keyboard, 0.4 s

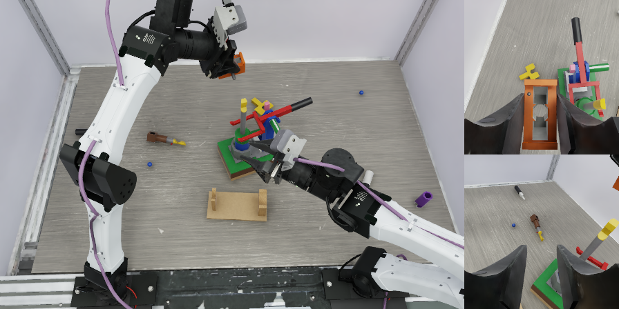R 31 669 405, -86 -4 51, 50 -26 83, 32. L 1 615 611, 83 44 33, 28 18 -94, 32. Camera 959, -1 86 51, 100 1 0

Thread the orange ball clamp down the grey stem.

L> d18 r12 s34 k3 q2 j1 x11
